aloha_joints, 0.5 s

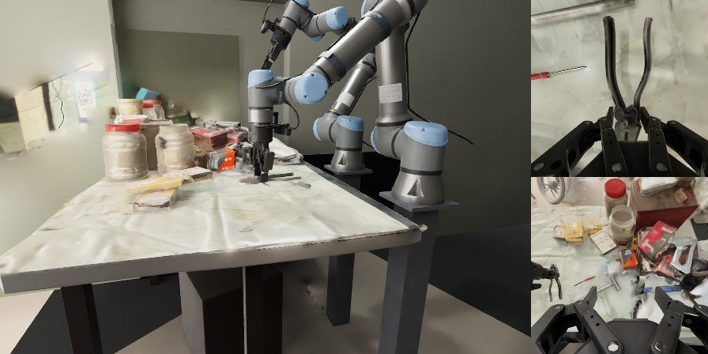R joints -72 -54 -111 -76 82 15, 380 -291 424, 50 0 -87, -1 -100 -1, 88. L joints -90 -100 -121 -49 90 -195, 474 97 59, 0 -1 -100, -25 97 0, 45. Camera 652 994 289, -20 -95 -24, -98 21 0
[-1.573, -1.747, -2.104, -0.862, 1.566, -3.411, 0.51, -1.262, -0.947, -1.943, -1.318, 1.424, 0.270, 1.00]

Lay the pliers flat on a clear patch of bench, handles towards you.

[-1.570, -1.788, -2.125, -0.800, 1.565, -3.434, 0.05, -1.262, -0.947, -1.943, -1.318, 1.424, 0.270, 1.00]
